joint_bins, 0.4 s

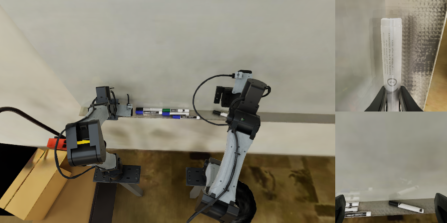R joints -20 51 65 -48 -16 -9, 270 -259 311, 85 -1 -53, -3 -100 -2, 98. L joints 11 82 38 -16 4 99, 315 258 40, 49 3 -87, -87 0 -49, 16. Camera -177 -42 965, 47 3 -88, 4 -100 -1

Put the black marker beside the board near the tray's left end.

128 128 128 128 128 128 255 127 137 127 138 128 128 26
